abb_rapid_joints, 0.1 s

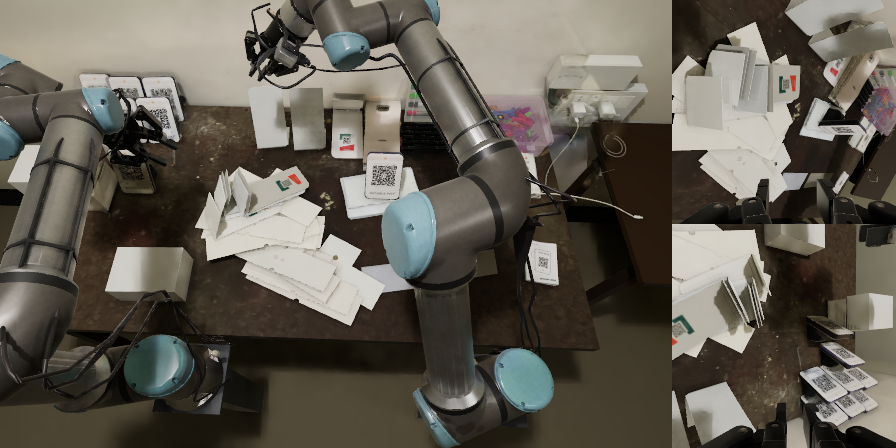R joints 114 -55 48 -102 -58 31, 627 211 385, 5 60 -80, 2 80 60, 17. L joints 101 -96 101 -87 -133 163, 421 391 346, 2 -69 -72, 51 -61 60, 42. Camera -107 -8 1055, 46 3 -89, 4 -100 -1
T_ROB_R: MoveAbsJ [113.6,-54.7,47.5,-102.2,-58.0,31.1], vmax, fine, tool0;
T_ROB_R: g_MoveTo 17.1;
T_ROB_L: MoveAbsJ [101.1,-95.7,101.1,-87.0,-133.1,163.1], vmax, fine, tool0;
T_ROB_L: g_MoveTo 41.5;

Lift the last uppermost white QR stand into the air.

T_ROB_R: MoveAbsJ [115.9,-50.9,46.6,-98.4,-59.9,24.0], vmax, fine, tool0;
T_ROB_R: g_MoveTo 17.3;
T_ROB_L: MoveAbsJ [101.0,-95.6,100.9,-86.9,-133.1,163.1], vmax, fine, tool0;
T_ROB_L: g_MoveTo 41.3;
